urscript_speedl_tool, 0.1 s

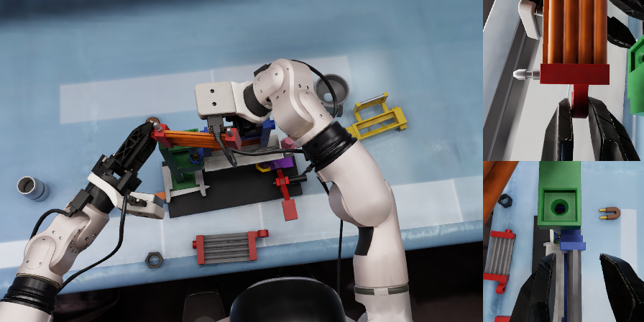R -43 715 261, -61 79 -9, -17 -1 99, 35. L -136 660 235, 56 -5 83, 20 98 -7, 13. Camera 952, 0 96 28, 100 0 0

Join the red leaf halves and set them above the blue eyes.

speedl(in_tool([0.000, 0.000, 0.000, 0.00, 0.00, 0.00]), a=5) # right
rq_move(151) # right
speedl(in_tool([0.006, 0.004, -0.004, -0.03, 0.00, -0.05]), a=5) # left
rq_move(255) # left
